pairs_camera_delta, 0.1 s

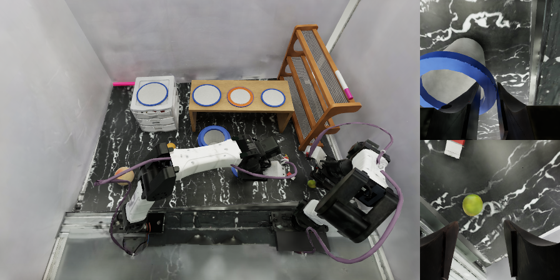R 432 147 802, -29 25 92, 52 -76 37, 59. L 135 143 775, 29 50 82, -8 87 -49, 16. Camera 846, -2 -51 -86

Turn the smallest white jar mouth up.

R: position x=-9 y=+6 z=-2 rotation rx=-1.5 ry=-1.9 rz=+1.8 grip=+1 | L: position x=-14 y=+12 z=+13 rotation rx=-1.0 ry=-3.8 rz=+1.7 grip=-16
